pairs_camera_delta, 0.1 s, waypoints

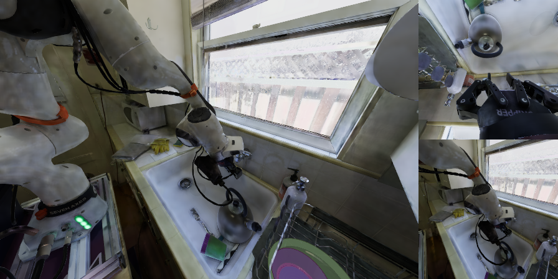R 110 155 564, 41 66 63, -55 -37 75, 49. Camera 556, 1 -88 -47

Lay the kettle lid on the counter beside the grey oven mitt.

position x=-3 y=+22 z=-6 rotation rx=+0.7 ry=-1.9 rz=-0.2 grip=+1
